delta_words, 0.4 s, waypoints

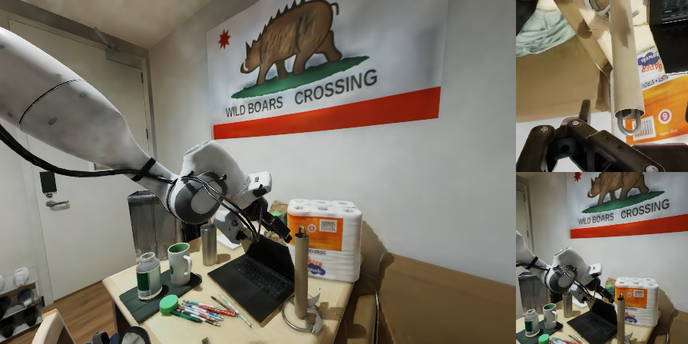R 61 249 528, 56 75 34, -51 0 86, 89. Camera 565, 0 11 99, 100 1 0

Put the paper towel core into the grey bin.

R right 64 down 45 away 47 tipaway 0
